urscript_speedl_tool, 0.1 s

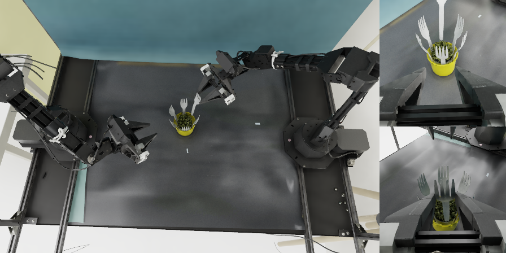R 31 750 398, -79 31 -53, -56 -2 83, 24. L -132 763 284, 73 40 56, 60 3 -80, 37. Camera 951, 0 93 36, 100 0 0

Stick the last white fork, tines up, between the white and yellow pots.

speedl(in_tool([-0.019, 0.004, 0.007, 0.01, -0.01, 0.02]), a=5) # right
rq_move(255) # right
speedl(in_tool([0.000, 0.000, 0.000, 0.00, 0.00, 0.00]), a=5) # left
rq_move(107) # left
